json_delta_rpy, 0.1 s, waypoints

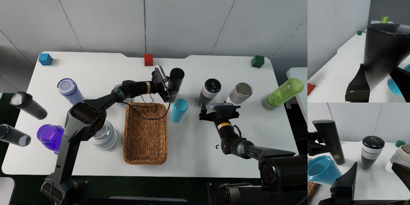R 356 -282 159, 90 6 -42, 7 -100 0, 95. L 464 -102 140, 33 -86 -38, -93 -36 1, 63. Camera 5 1 923, 42 -2 -91, 1 -100 2

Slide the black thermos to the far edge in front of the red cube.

{"right": {"position": {"x": 0.0, "y": 0.0, "z": -0.1}, "rotation": {"roll": 0.3, "pitch": 0.1, "yaw": -0.3}}, "left": {"position": {"x": 49.4, "y": 40.7, "z": 30.0}, "rotation": {"roll": -1.6, "pitch": -1.3, "yaw": 17.7}, "grip": 0.23}}
